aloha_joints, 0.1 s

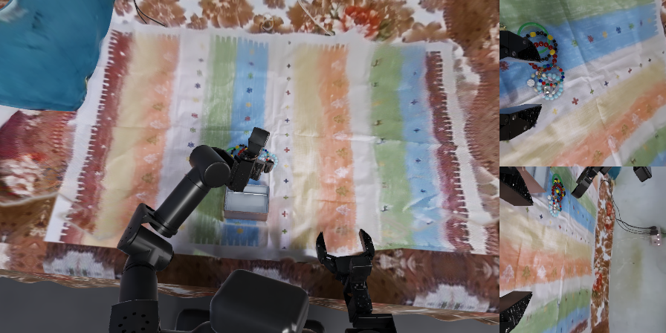R joints 45 -11 -6 -148 -10 25 3, 372 -227 198, 94 14 -30, 16 -99 3, 82. L joints -51 16 -40 -83 78 67 46, 588 21 142, 54 -22 -81, -36 -93 1, 29. Camera 54 33 1357, 38 1 -92, 8 -100 2
[-0.884, 0.275, -0.705, -1.445, 1.367, 1.173, 0.802, 0.35, 0.782, -0.185, -0.109, -2.580, -0.171, 0.433, 0.060, 1.00]

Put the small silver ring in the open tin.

[-0.951, 0.236, -0.802, -1.296, 1.290, 1.113, 0.677, 0.35, 0.782, -0.185, -0.109, -2.580, -0.171, 0.433, 0.060, 1.00]
